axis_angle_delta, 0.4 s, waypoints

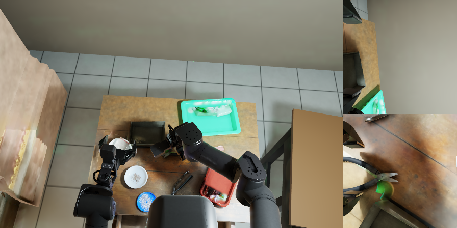R 480 2 17, -1 0 -100, 86 52 -1, 80. L 462 233 197, 95 -13 -29, -14 -99 0, 107. Camera 26 25 1342, 43 1 -90, 6 -100 1

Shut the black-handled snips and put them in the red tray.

right position: 1.0 0.6 -1.1; rotation: -0.05 -0.58 -0.82 0.8; gripper: 8.0
